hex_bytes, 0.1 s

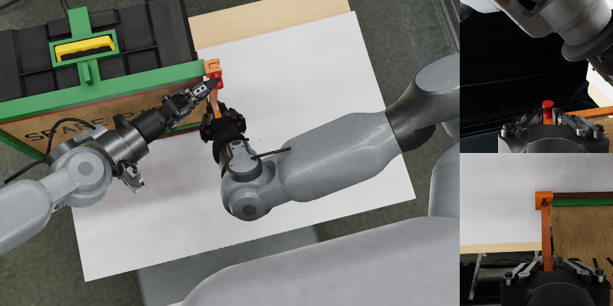R -34 1039 332, -20 67 71, -97 -1 -26, 16. L -27 859 313, 75 23 62, -25 97 -5, 16. Camera 1197, 0 98 21, 100 0 0

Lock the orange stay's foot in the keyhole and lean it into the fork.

7FC7FF802800800800FFF7ED801805800800800FFF
